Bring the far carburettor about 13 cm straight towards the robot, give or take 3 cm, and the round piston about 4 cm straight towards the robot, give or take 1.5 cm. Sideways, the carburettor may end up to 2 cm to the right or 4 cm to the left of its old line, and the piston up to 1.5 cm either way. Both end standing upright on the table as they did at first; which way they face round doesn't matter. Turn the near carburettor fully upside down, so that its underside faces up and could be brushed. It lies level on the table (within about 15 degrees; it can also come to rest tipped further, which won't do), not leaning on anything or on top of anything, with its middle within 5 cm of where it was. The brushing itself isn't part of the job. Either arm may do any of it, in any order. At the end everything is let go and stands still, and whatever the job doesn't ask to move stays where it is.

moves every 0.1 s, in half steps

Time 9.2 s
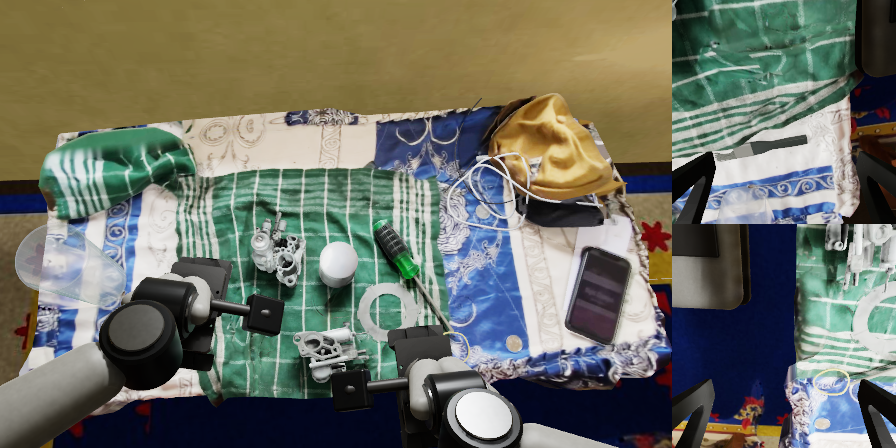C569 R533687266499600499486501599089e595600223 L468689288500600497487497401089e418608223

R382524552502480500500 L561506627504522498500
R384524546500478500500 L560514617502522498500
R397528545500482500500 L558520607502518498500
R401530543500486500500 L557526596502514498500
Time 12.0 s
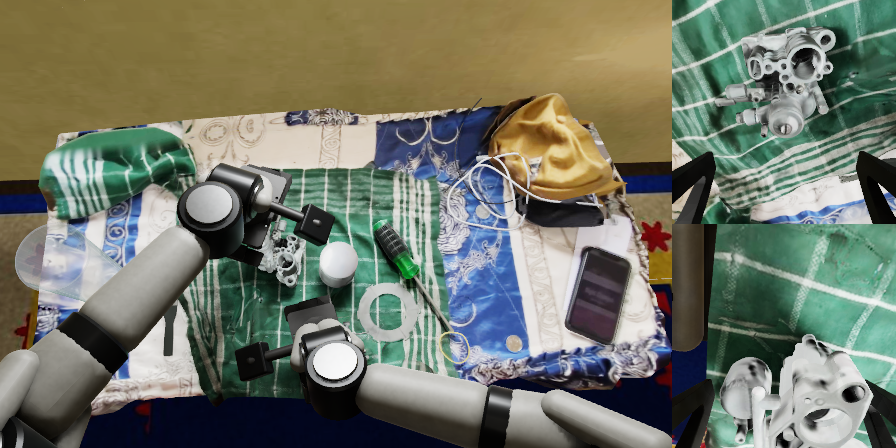C569 R505712278500600498472502596089e571623241 L482693320500600499470499405089e444617241

R496502500
R496502502504500500467
R498500500502500500467
R500500500500500500480
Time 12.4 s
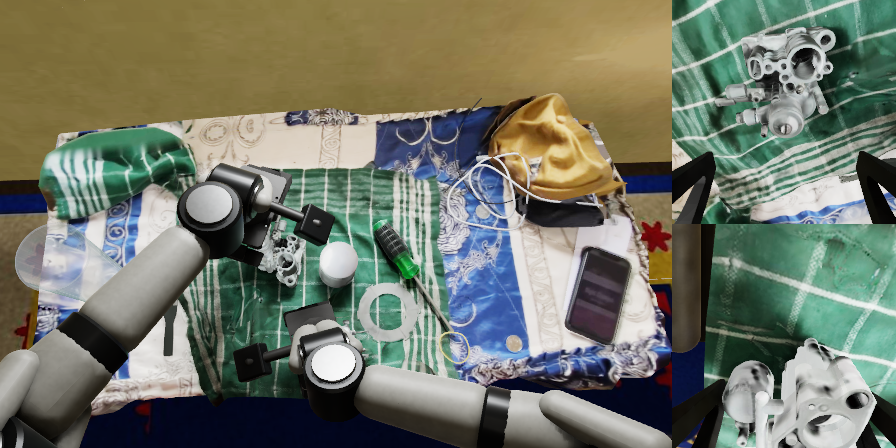C569 R504712278499600499472501596073e571623241 L482693320500600499470499405089e444617241

R500500500500500500484
R502500500500500498484
R502500500500500498484
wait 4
R500482500
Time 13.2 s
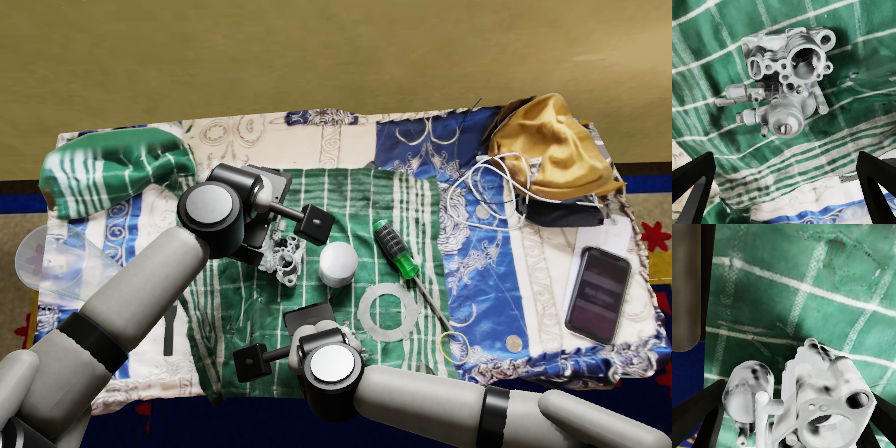C569 R504712278500600499471501596073e571623241 L482693320500600499470499405089e444617241

R500464500
R502434500
R503412508
R529406516495508512490
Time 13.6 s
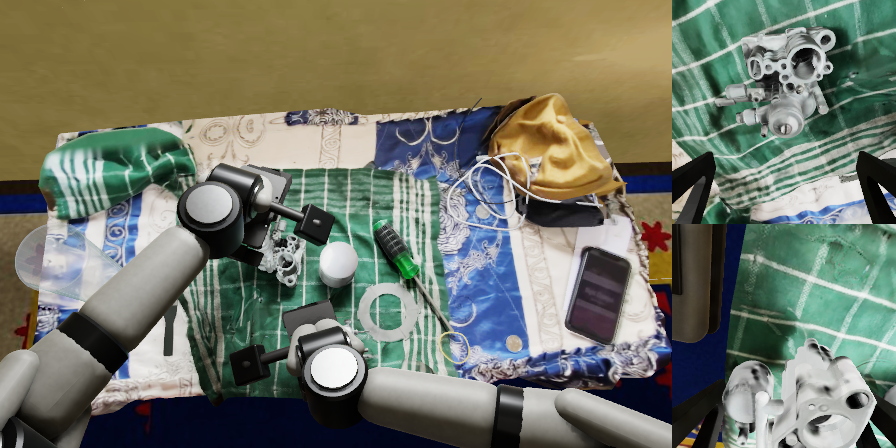C569 R505701277499600498471502596073e574617240 L482693320500600499470499405089e444617241

R551412518488514521490
R585424520482520525490 L514502495
R597430517478520526490 L529504488
R593434515478520528490 L545506481500498500500
